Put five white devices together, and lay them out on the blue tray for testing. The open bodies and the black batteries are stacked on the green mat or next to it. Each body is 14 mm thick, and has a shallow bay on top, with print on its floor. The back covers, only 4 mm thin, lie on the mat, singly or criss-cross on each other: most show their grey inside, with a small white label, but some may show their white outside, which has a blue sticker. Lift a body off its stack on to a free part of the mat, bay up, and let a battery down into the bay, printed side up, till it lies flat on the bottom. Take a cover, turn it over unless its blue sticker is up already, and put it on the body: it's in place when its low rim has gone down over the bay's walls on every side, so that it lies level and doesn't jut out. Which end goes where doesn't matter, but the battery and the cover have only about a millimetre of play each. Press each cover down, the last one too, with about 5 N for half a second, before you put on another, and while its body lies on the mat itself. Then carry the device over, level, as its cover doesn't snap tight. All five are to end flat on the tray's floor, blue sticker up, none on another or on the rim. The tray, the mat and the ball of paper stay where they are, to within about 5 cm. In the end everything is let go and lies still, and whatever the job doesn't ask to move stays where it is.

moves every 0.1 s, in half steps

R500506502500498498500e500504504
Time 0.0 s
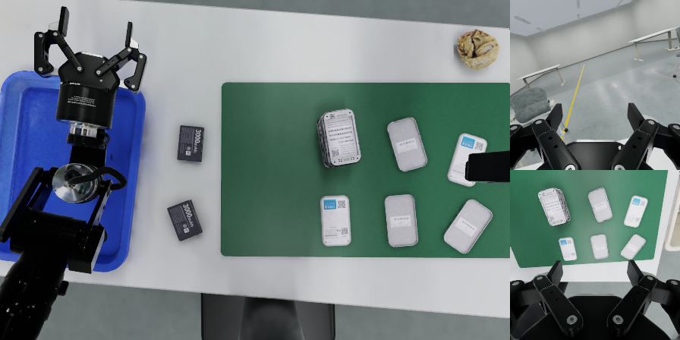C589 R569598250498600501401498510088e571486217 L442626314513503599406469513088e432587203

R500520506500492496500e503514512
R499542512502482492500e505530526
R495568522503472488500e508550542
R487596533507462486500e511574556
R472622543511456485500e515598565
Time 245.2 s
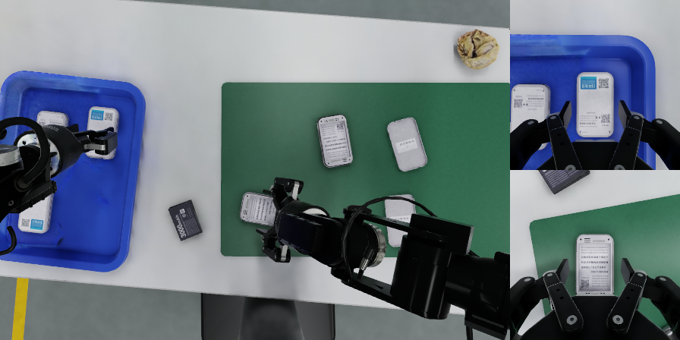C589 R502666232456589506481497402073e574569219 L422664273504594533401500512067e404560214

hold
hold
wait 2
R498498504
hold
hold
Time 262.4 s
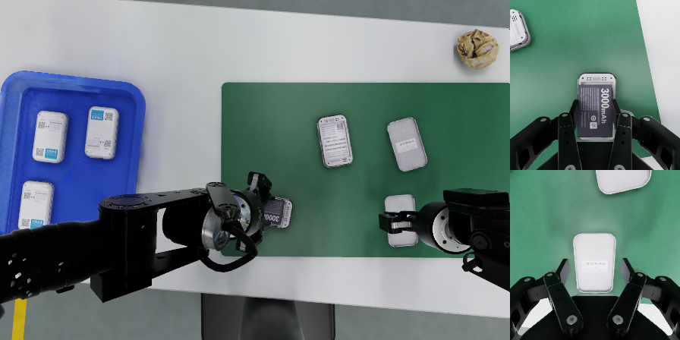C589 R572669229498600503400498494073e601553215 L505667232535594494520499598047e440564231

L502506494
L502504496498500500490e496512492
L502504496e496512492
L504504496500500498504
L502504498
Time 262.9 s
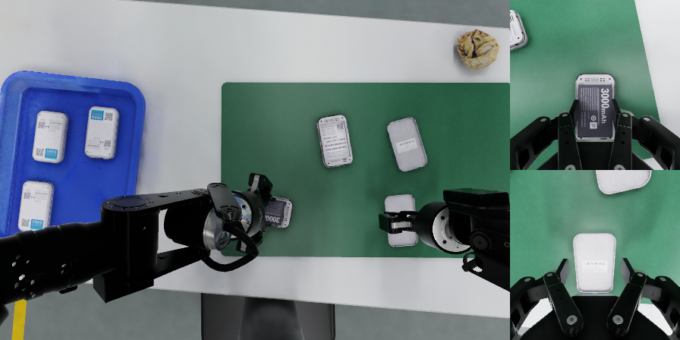C589 R572669229498600503400498494073e601553215 L506667232535593493521499598047e440565230

hold
L498504500500500500490
hold
L500504500500500500504
hold
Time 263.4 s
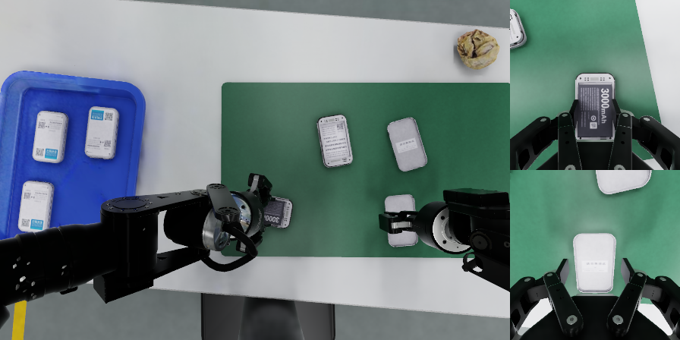C589 R572669229498600503400498494073e601553215 L505668232535593493521499598047e439566229

L502504500
L504502500500500500490
L504502500
L506502498498500500504
L506502498
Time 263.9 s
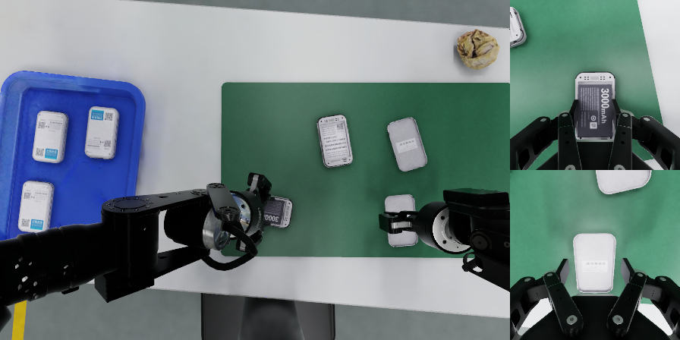C589 R572669229498600503400498494073e601553215 L505669232535594494520499598047e440567229

L506502498
L506502498500500500490
L504502498e498508494
L502502498500500500504e496508494
hold
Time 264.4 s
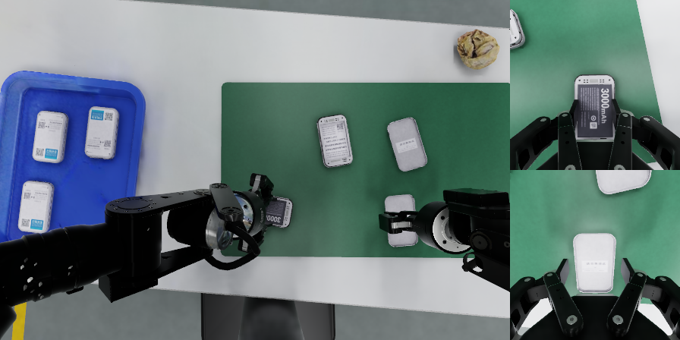C589 R572669229498600503400498494073e601553215 L506669231535593493521500598047e440567229

hold
L498500502500500500490
hold
L496500502500500500504
L496500502
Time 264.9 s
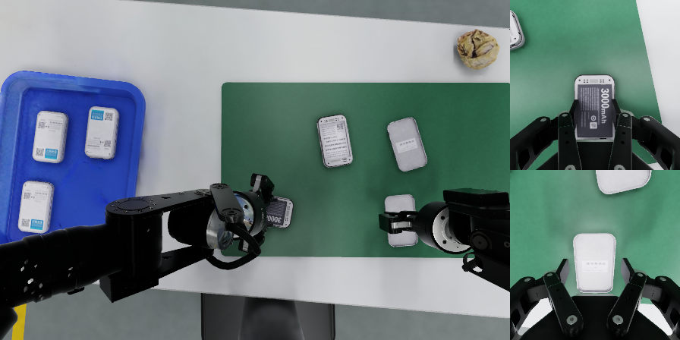C589 R572669229498600503400498494073e601553215 L506669231535593493521500598047e440568228

hold
L498500500500500500490
L500500500500500500504
hold
L500500500500500500514
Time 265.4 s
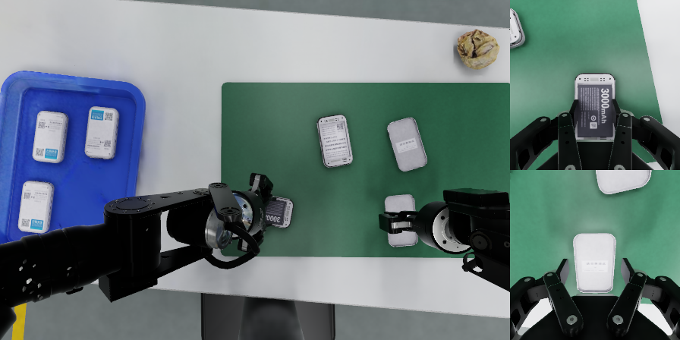C589 R572669229498600503400498494073e601553215 L506669232535593493520500598048e440568228

L502500500500500500509
L502498500500500500506
hold
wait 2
L502496500
L500494500
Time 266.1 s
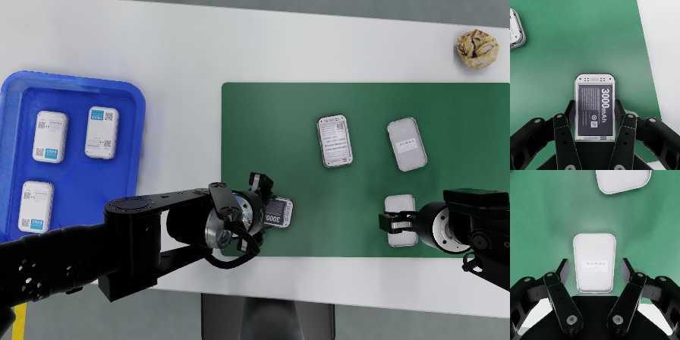C589 R572669229498600503400498494073e601553215 L506669232535593493520500598056e440567228

L500484500
L500476500
L498444500498496498500
L498416502494494494500
L496390500486488491500
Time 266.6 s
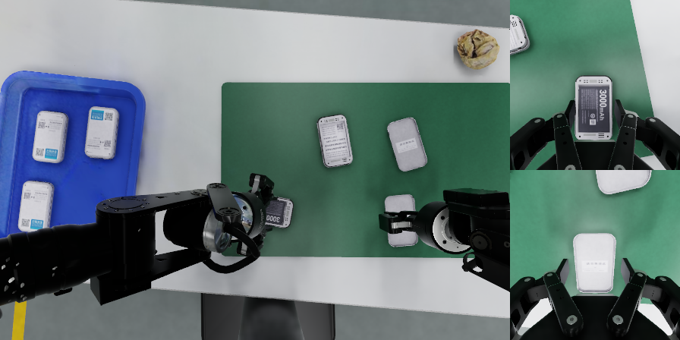C589 R572669229498600503400498494073e601553215 L506664231536593492520501598056e437565230

L494372500477482485500
L492364496467476479520
L492362494461470476520
L492366494457468472514e420432502
L492370494453466470500e424436495
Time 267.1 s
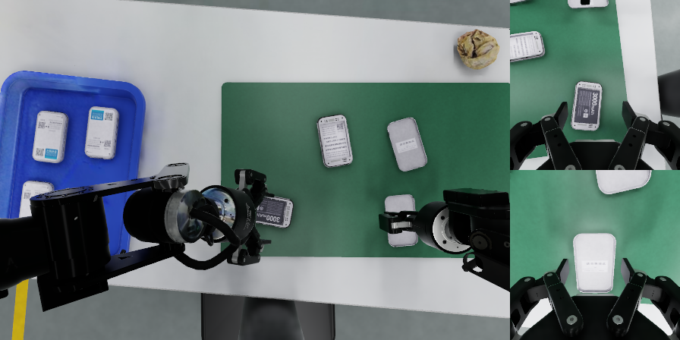C589 R572669229498600503400498494073e601553215 L505646230545588483509515598076e427557231

L494378496451464468500
L494382496451464468500
L494388498450462466500
L494392498450462466500
L494398500450462466500e441470475
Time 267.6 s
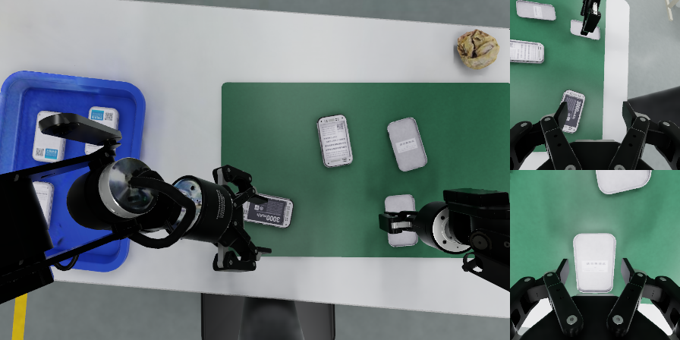C589 R572669229498600503400498494073e601553215 L504631229561575472496537593076e417550229

L492404498448462466500e445474472
L492408498448462466500
L490412498448462466500
L490416500449460468500
L490418500448460466500
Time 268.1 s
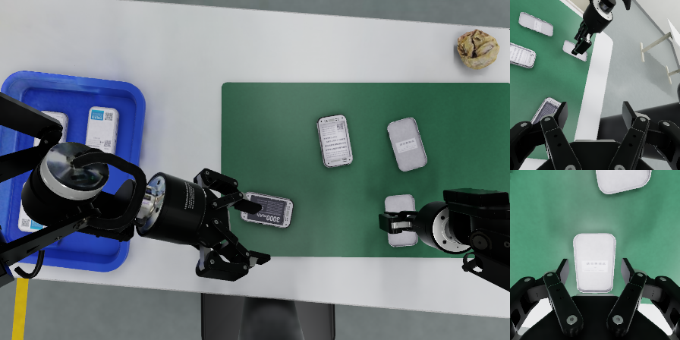C589 R572669229498600503400498494073e601553215 L503620228574559468489558581076e411548226

L490418502448460466500
L488422501448460466500
L488424501448460466500
L488426501449460468500
L488428503449460468500
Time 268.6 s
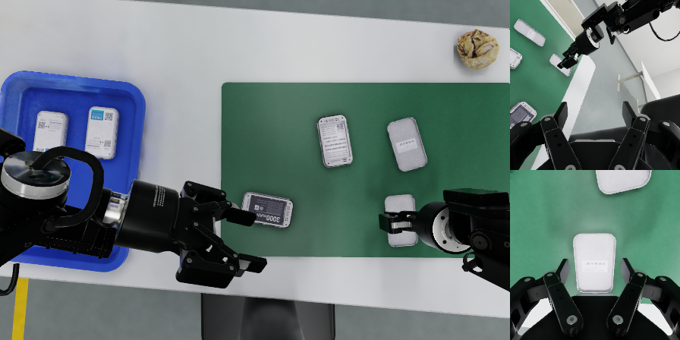C589 R572669229498600503400498494073e601553215 L502609228588539471486578561076e404549220

L486430503449460468500
L486434503449462468500
L486436503449462468500e459538424
L484438501448462466500
L484440501449460468500
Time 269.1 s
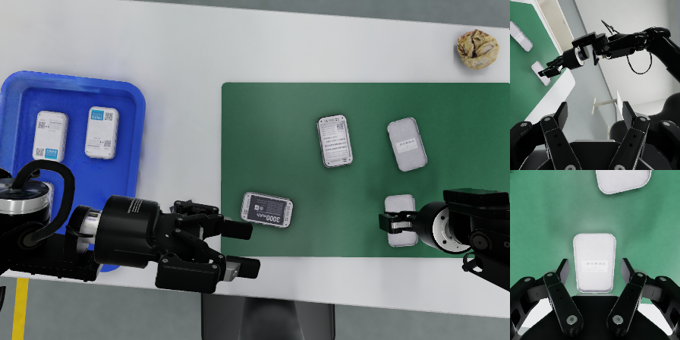C589 R572669229498600503400498494073e601553215 L501599228597517482490593535076e398553211

L482442501449460468500e467524427
L482444503449460468500
L482448503449460468500
L482450503449460468500
L482452503449460468500
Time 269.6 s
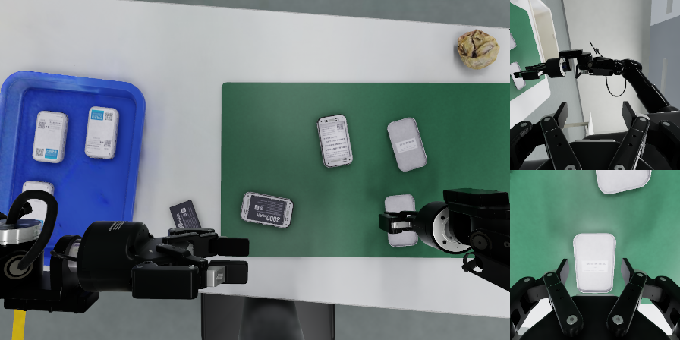C589 R572669229498600503400498494073e601553215 L499591228600501496500599513076e395555203

L482456503449460468500
L480460503447460468500e482522423
L480464503447460468500e486526417
L482480503451464472500
L482494503455466474500
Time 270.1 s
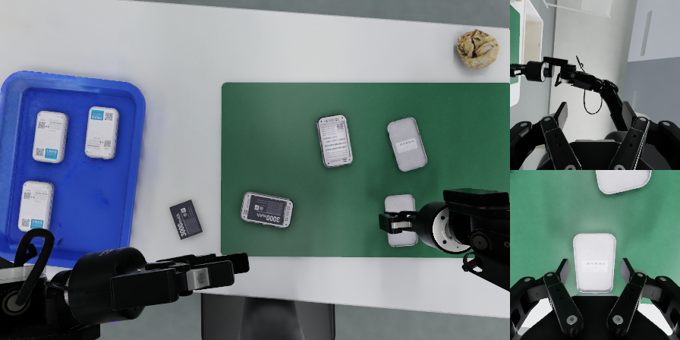C589 R572669229498600503400498494073e601553215 L497585228597486518517598487076e392558192

L484504503461470478500
L488508503471478483500e503530440
L492504502479484489500e504524452
L494504502488490493500
L496504500492494496500
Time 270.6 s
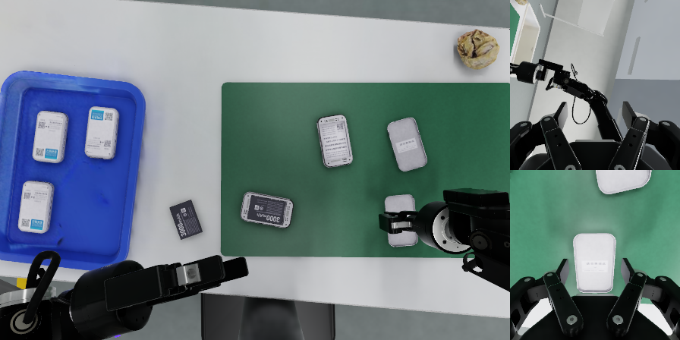C589 R572669229498600503400498494073e601553215 L496585228594482529525594477076e392562186

L496504500494496498500
L496502500
hold
hold
hold
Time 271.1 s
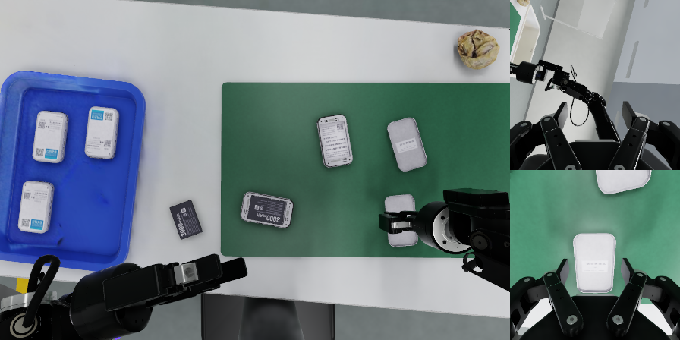C589 R572669229498600503400498494073e601553215 L495586228593482531527593475076e392562184

hold
hold
hold
R500506500
R500512500
R500518500
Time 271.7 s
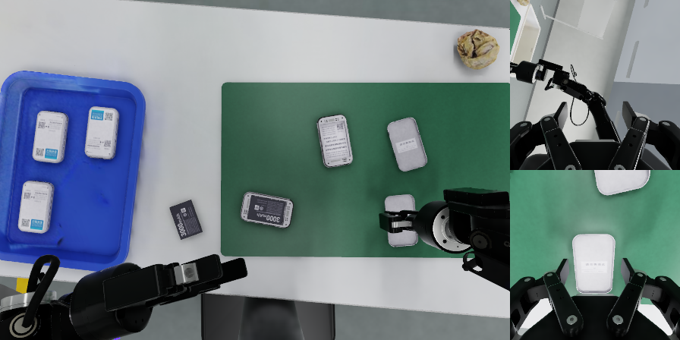C589 R572669230498600503400498494073e600553215 L495586228593482531526593475076e392562184

R498522496
R498524496
R498522496
R498520498
R498518498
